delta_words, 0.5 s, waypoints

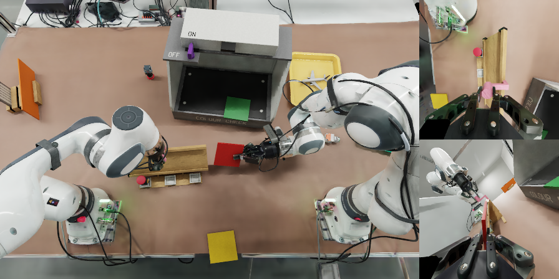R 101 943 273, -98 10 -17, -7 62 78, 7. L -188 834 238, 1 100 -1, -9 1 100, 26. Camera 1042, -1 94 35, 100 1 0

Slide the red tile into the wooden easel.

R left 18 down 2 near 5 tipaway 0 close 7 L down 11 tipaway 0 close 26
